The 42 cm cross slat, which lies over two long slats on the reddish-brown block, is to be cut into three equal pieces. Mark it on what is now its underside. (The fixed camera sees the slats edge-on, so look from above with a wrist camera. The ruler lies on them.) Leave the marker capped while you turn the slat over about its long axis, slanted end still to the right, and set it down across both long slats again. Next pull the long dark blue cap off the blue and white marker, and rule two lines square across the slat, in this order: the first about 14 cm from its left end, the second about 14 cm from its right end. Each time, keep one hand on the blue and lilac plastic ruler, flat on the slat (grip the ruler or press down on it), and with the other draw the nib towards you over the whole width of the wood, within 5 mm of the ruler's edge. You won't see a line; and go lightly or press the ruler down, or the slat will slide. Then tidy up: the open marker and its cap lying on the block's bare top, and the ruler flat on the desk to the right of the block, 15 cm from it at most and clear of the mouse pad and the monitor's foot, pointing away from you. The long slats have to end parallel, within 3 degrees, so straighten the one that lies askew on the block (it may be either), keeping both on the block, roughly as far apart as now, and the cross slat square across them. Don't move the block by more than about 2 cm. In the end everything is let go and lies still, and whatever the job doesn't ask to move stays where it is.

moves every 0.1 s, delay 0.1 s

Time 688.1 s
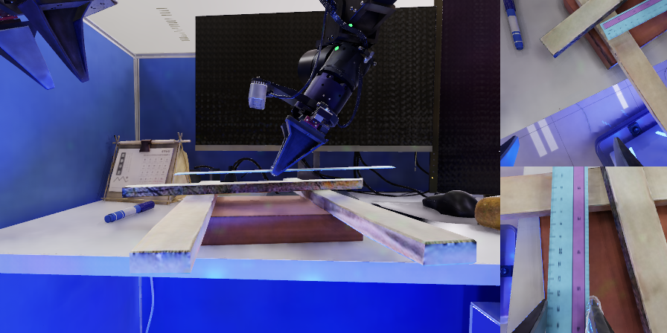C503 R509507354445583501505502600028 L446481333526587542587499450068

R499494499
R499494499
R499494500
R499495500
R499496500
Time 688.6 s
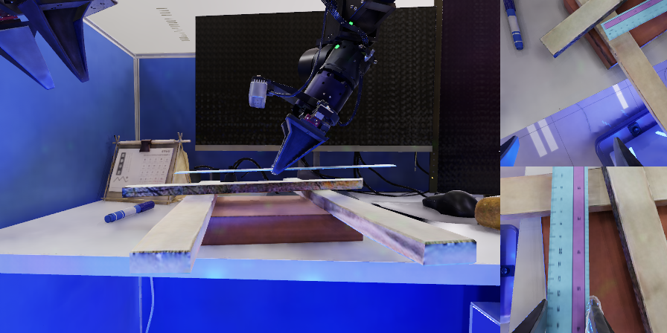C503 R509506354445583501505502600028 L446481333526587542587499450068

R499498499
R499498499
hold
hold
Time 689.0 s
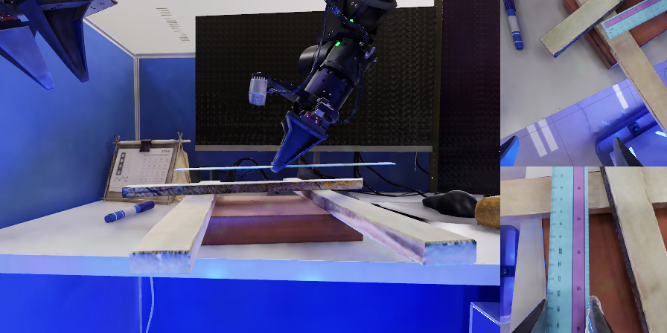C503 R509505354444583501505501600028 L446481333526587542587499450068

hold
hold
R498499485500498500490 L510505509500507500500
R496497470500496500490 L521511518501513500500
R495496474501495500490 L520510517501513500500
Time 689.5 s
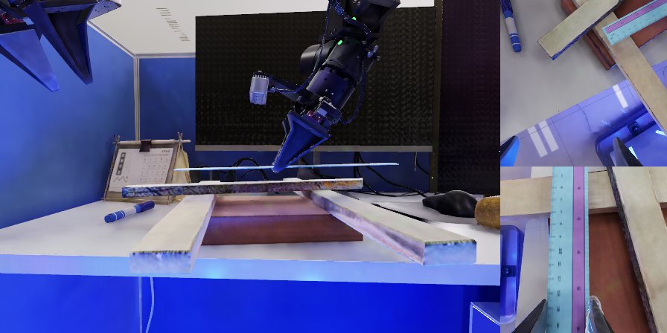C503 R509505349444583500503502600028 L450483336528587540584498445068

R494501476501495500490 L521509518502513499500
R496507473501495500490 L524509522502515499500
R496507474501496500490 L524511521502515499500
R497512487 L524511521502516499500
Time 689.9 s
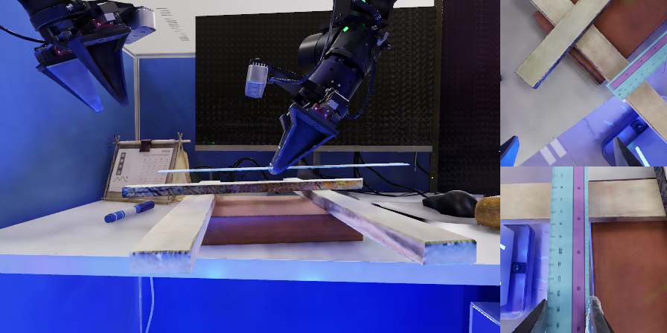C503 R507505338444583496496502600028 L457488343535587534573497432068

R498520497 L527511522502517499500
R499521500 L525511520502515499500
R499518501 L525511519502515499500
R499517502 L526511522502516499500
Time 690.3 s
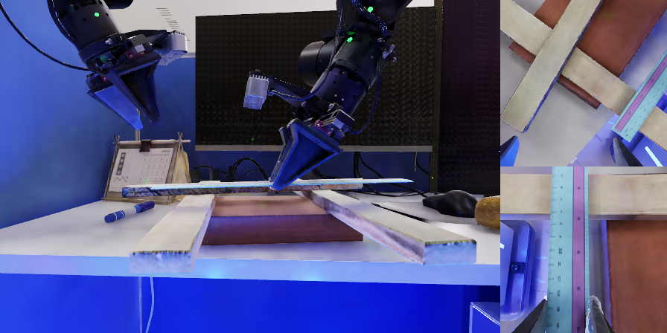C503 R507511337444582498496500600028 L466492351541586528560497420068

R499515501 L524511519502515499500
R499513501 L524512518501516500496
R499512501 L526511520501517499500
R499511501 L524512517500516499500
